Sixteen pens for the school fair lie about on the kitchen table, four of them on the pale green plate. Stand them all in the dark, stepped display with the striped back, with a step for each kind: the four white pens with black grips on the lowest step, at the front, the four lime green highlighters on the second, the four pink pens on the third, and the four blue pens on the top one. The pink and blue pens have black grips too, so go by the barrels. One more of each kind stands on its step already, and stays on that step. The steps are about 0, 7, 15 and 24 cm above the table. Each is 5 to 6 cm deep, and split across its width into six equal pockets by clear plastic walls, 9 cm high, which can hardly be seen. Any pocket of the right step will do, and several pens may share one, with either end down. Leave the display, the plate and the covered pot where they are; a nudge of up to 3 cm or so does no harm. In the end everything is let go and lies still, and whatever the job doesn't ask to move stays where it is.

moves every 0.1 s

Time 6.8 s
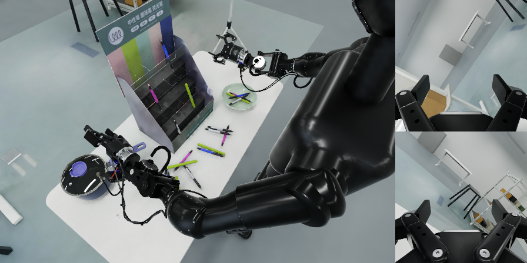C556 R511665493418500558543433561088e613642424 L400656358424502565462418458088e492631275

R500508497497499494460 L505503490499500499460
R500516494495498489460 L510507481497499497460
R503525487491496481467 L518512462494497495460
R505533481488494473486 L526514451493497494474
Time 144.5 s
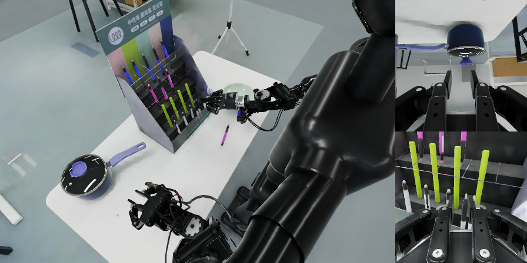C556 R498682407410535524526501597023e616654407 L443668298424548545552502586030e499582239

R521501489506479491500e523482527
R522511491509475489515e519476532
R521517492509475488515
R521523492509474486509
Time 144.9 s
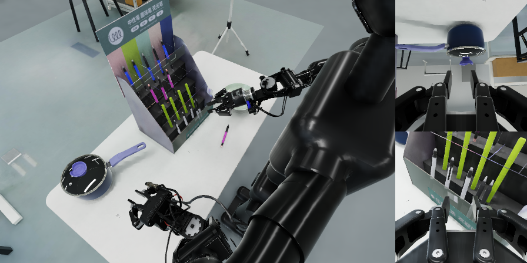C556 R507687401413549495488490599037e622645420 L443668298424548545552502586030e499582239

R520525493509474486500
R521526495510475486500
R521525496510475486500
R521523497509475485500
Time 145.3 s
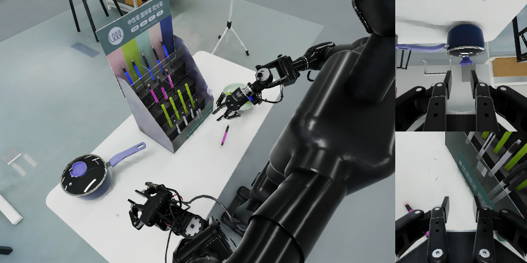C556 R517698398433568471449485585038e617635429 L443668298424548545552502586030e499582239

R521522498509475485500
R521521498510475486500
R521520497509475486500
R520519495509475486500
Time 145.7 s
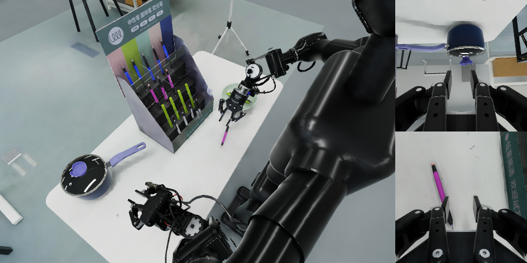C556 R526707396463584461419490557038e605627433 L443668298424548545552502586030e499582239

R519519497510475486500e448467502
R512515497507480489500e449463500
R507512505508485492500
R502506504505493496500
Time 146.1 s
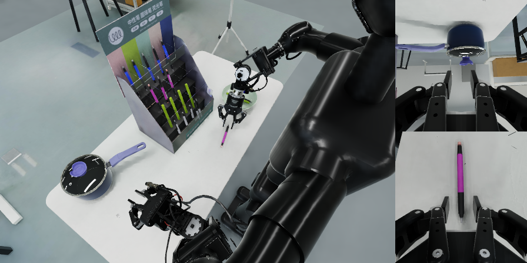C556 R531712395485591462406499535038e589617432 L443668298424548545552502586030e499582239

R500502501502498499500
hold
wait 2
R500503500
R500506500
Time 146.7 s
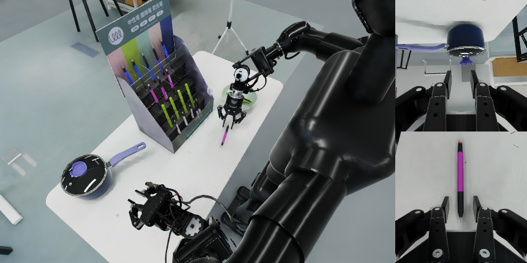C556 R531712396485592463406499534038e588616432 L443668298424548545552502586030e499582239

R501505500
R501506500e491493498
R500507500e488491496
R500505502
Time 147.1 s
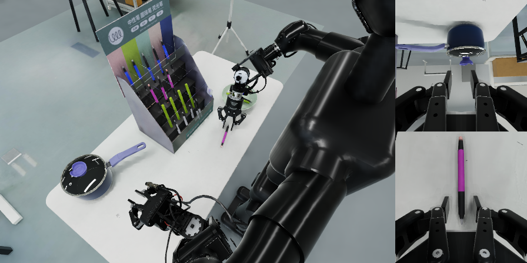C556 R531715396486592463406499534038e585615431 L443668298424548545552502586030e499582239

R500504501
R500504500
R500504500e491494497
R500504500e490492496
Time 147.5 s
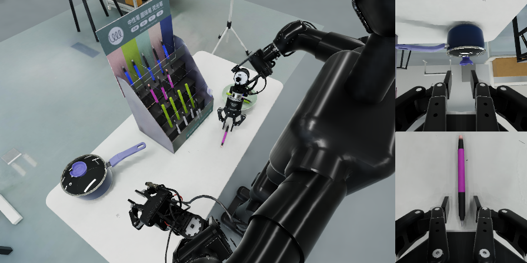C556 R531717395485592463406499535038e583614430 L443668298424548545552502586030e499582239

R500503502
R500502501
R500502500
R500503500e493495496
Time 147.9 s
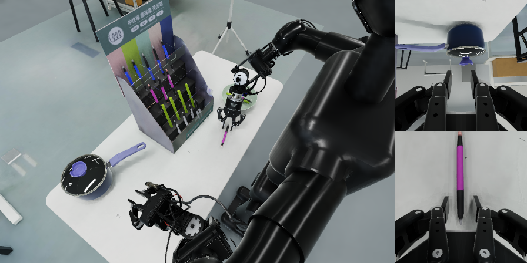C556 R531717396485592463406499534038e581613429 L443668298424548545552502586030e499582239

R501503499e491494496
R500503502
R500503501
R501504501
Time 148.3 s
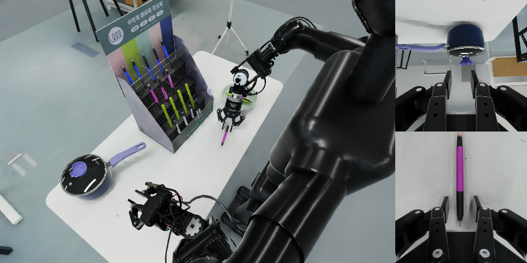C556 R530718395485592463406499534038e579612428 L443668298424548545552502586030e499582239

R500500500
hold
hold
hold
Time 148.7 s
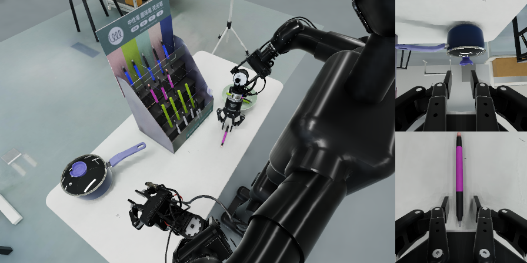C556 R530718395485592463406499534038e579612428 L443668298424548545552502586030e499582239

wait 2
R500500500
R500500500500499500463
R500500500500499500463
R501501500500500500476
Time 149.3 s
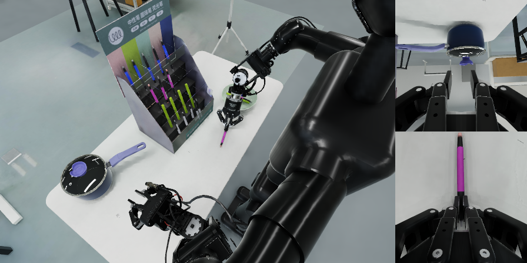C556 R530717396485592463406498534009e579612428 L443668298424548545552502586030e499582239

R502501500500500500493
R502501500499500500493
R502501500499500500493
R502497500e496494499
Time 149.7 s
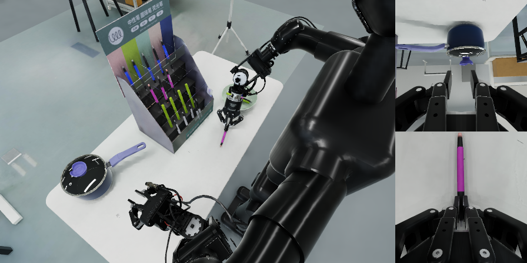C556 R530717395485591462406498534009e579611428 L443668298424548545552502586030e499582239

R501493500e495489499
R499491500
R496489499
R498489501
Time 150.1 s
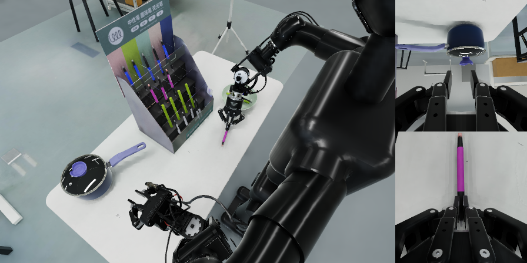C556 R531715395486592463406499534009e578608429 L443668298424548545552502586030e499582239

R498489501
R497493500e496491498
R497496500e495494497
R498498501
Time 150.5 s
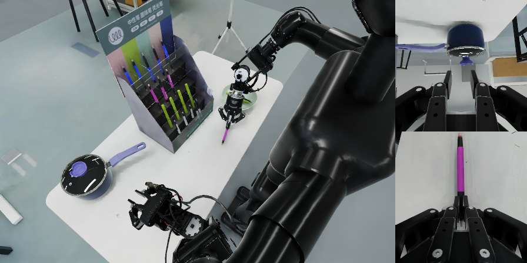C556 R531713396486592463406499534009e578605429 L443668298424548545552502586030e499582239

R497498500
R497498499
R497498499
R498499499
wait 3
R495488504505495502493
R490477507510491504493
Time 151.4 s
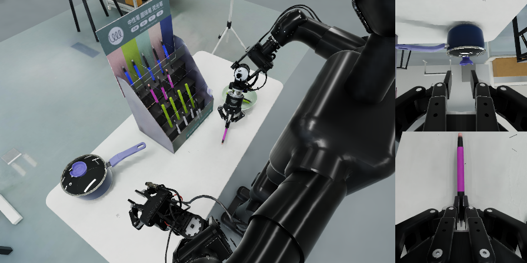C556 R529709396485593466404495529009e577601428 L443668298424548545552502586030e499582239

R478461516517486507493
R471451522522482510493
R464446524523481512493
R465448523523482511493e491452476
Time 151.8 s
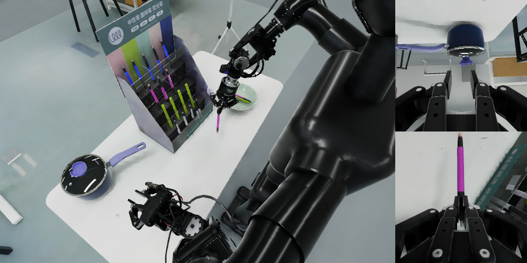C556 R517689405477597491403477501009e574584423 L443668298424548545552502586030e499582239

R465448524524483511493e492454472
R464448525524483511493
R464447524524484511493
R465447523524484511493
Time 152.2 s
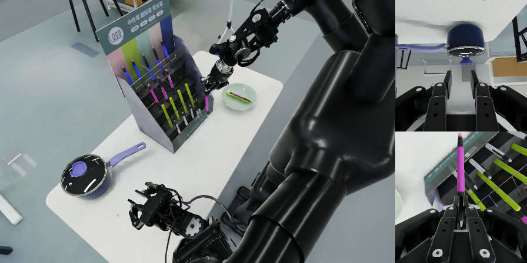C556 R501667415461591516411467467009e572568413 L443668298424548545552502586030e499582239

R466446521524484511493
R466446521524484511493e502475474
R466446520525484511493e502479475
R467445520526485511493
